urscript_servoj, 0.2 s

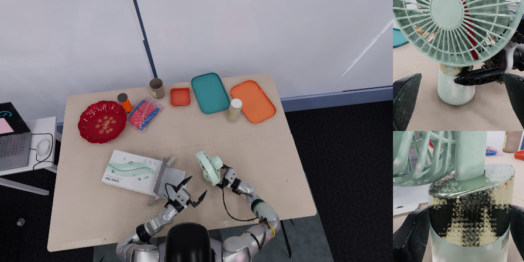R joints -46 -60 83 23 80 -44 33, 325 -99 68, 56 83 -7, 83 -56 -1, 68. L joints -16 36 -43 -38 -32 18 15, 252 -31 126, 69 -72 -8, -72 -69 1, 80. Camera 73 -32 1076, 41 0 -91, -4 -100 -1
servoj([-0.8082, -1.0391, 1.4530, 0.3949, 1.4007, -0.7756, 0.5707]) # right
rq_move(42) # right
servoj([-0.2715, 0.6343, -0.7534, -0.6621, -0.5507, 0.3146, 0.2570]) # left
rq_move(3) # left

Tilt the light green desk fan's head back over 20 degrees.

servoj([-0.7952, -1.1865, 1.4679, 0.1534, 1.3338, -0.7862, 0.2564]) # right
rq_move(171) # right
servoj([-0.2949, 0.6173, -0.7526, -0.6568, -0.5618, 0.3378, 0.2650]) # left
rq_move(1) # left
